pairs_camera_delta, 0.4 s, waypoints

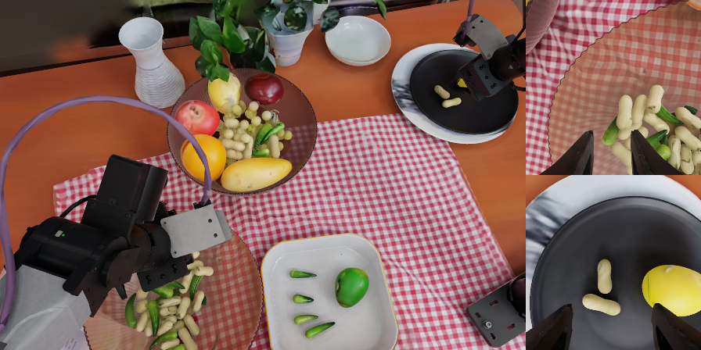R 393 -188 765, -21 1 98, 79 -59 17, 53. L -123 103 594, 21 13 97, 38 90 -20, 24. Camera 698, 0 -42 -91

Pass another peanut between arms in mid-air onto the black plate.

R: position x=+0 y=-1 z=+1 rotation rx=-0.3 ry=+0.0 rz=+0.0 grip=-1 | L: position x=-10 y=+13 z=+32 rotation rx=-3.5 ry=-2.6 rz=+1.1 grip=-2
